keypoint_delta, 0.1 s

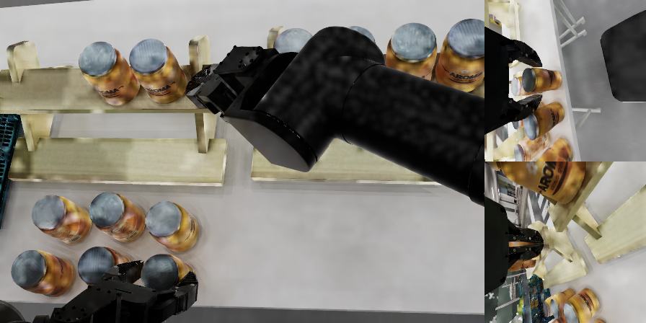R -199 701 403, -56 69 46, -63 0 -78, 0. L -270 793 139, 12 87 48, -97 0 24, 74. Camera 853, -18 92 36, 98 19 0

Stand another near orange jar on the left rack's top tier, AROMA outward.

R502508496502505495502505495 L500500500521500495479500506
